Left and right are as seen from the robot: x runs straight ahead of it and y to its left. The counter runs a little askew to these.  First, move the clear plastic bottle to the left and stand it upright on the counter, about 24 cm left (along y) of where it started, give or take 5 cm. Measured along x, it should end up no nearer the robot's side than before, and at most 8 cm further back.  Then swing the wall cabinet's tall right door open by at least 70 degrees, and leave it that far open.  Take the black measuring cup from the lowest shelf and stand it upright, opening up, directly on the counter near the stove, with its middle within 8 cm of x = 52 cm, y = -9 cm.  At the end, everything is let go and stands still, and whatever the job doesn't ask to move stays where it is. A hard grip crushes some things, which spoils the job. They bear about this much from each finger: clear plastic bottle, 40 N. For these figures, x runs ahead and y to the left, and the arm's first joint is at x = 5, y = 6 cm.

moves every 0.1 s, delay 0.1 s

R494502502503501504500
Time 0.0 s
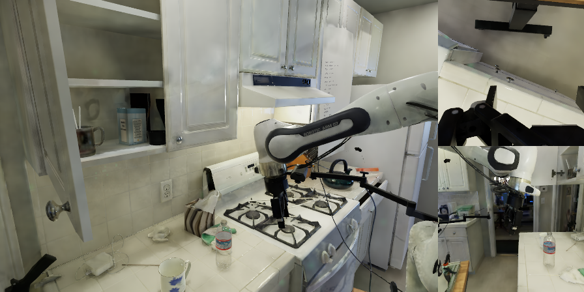C513 R556608425521596483460492408088e635512367

R488503504505502508500
R475506508511505517500
R466507509515507524500
R461507507518509529500
R461506505519509531500
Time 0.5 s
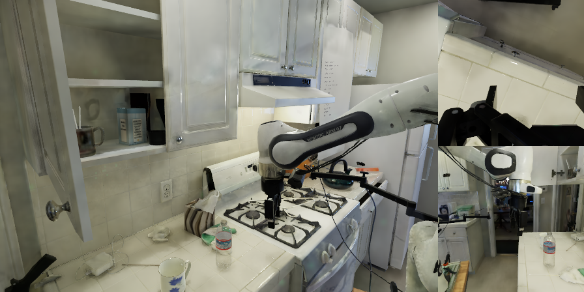C513 R547611430504600494459496409088e638512366

R461506503519510531500
R462506503519510532500
R464507504518509530500
R466507505517509528500
R476505504513507522500
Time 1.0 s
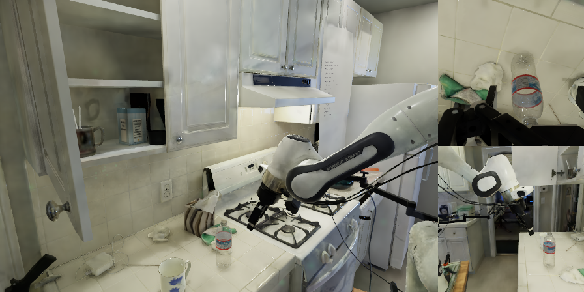C513 R529614435464591521450500413088e643513362

R483505505509506515500
R492503505505504508500
R496501505503503504500
R498499504
R500499503
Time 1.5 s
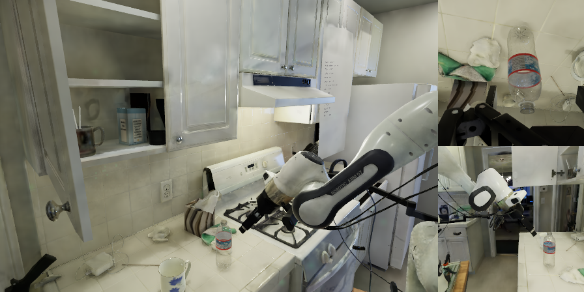C513 R524616435451582531446500416088e639513362

R500500503
R501500503
R501500502
hold
hold
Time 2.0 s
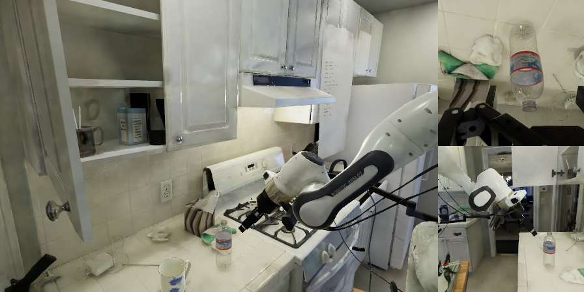C513 R524615436451581532445500416088e639513361

hold
hold
R494505503
R488509507
R475519515
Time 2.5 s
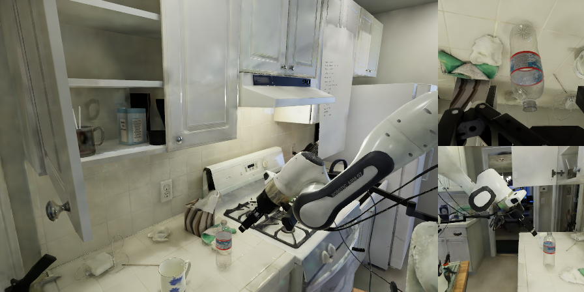C513 R523616436451581532445500416088e637513362

R463528523
R456533527499499499500
R453536529
R456535528
R460532526
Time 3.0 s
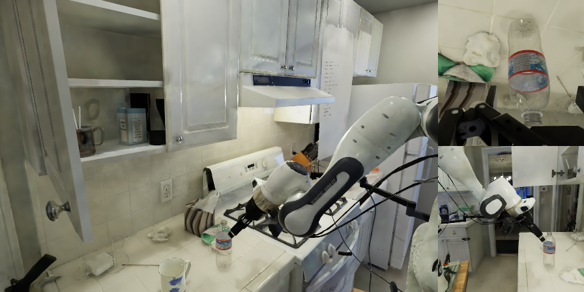C513 R515624441451581532446500416088e624513370

R469523521
R477515516
R485506512
R490500508
R493496505
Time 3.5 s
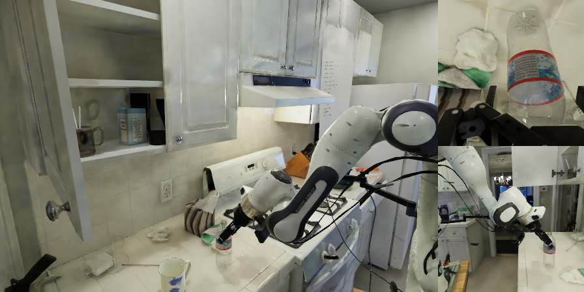C513 R506634446451582531446499416088e611516381

R494495504
R495495504
R496496504
R497498504501500500460
R498500503501500500460
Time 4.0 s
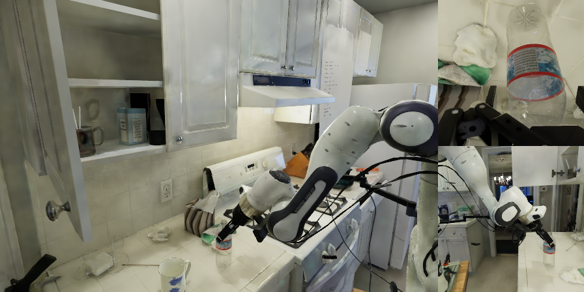C513 R504633447450581531446499416087e610517382

R499502501500500500460
R499502500500500500465
R499501500500500500474
R500501500500500500479
R500495500500500500480
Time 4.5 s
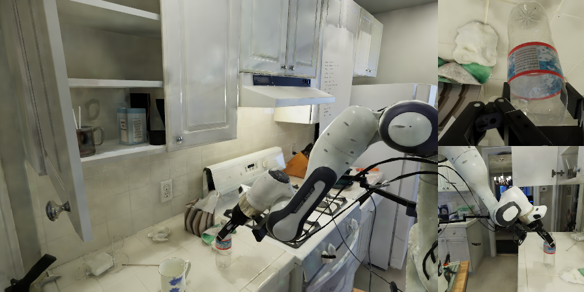C513 R504633448450581532446500416060e610517382

R500488500500500500480
R500484500
R501481499
R504484498
R506487498
